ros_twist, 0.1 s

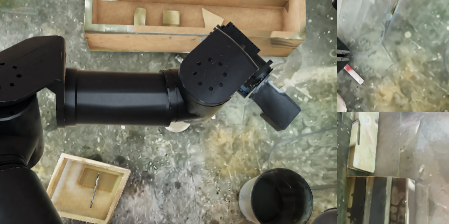R 565 -226 113, 95 16 -28, 16 -99 -2, 107. L 366 39 21, 1 -1 -100, -73 69 -1, 5. Camera 154 192 842, 20 -7 -98, -1 -100 7

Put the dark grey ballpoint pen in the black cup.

right_twist: {linear: {x: 0.000, y: 0.000, z: 0.000}, angular: {x: 0.00, y: 0.00, z: 0.00}}
right_gripper: {position: 0.107}
left_twist: {linear: {x: -0.003, y: -0.002, z: 0.099}, angular: {x: 0.00, y: 0.00, z: 0.00}}
left_gripper: {position: 0.000}
